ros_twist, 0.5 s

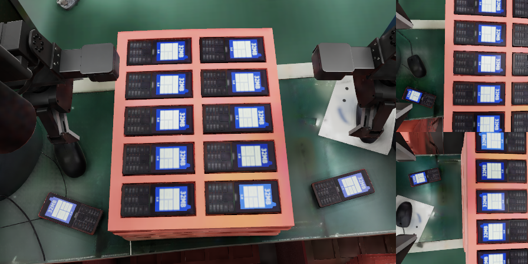R 419 -254 266, 1 17 -99, 100 -4 0, 107. L 443 216 266, -1 -18 -98, -100 4 0, 107. Camera 159 27 914, 34 -2 -94, -7 -100 0

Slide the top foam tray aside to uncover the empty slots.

right_twist: {linear: {x: 0.007, y: -0.102, z: -0.077}, angular: {x: 0.00, y: 0.00, z: 0.00}}
right_gripper: {position: 0.107}
left_twist: {linear: {x: 0.009, y: -0.014, z: -0.115}, angular: {x: 0.00, y: 0.00, z: 0.00}}
left_gripper: {position: 0.107}
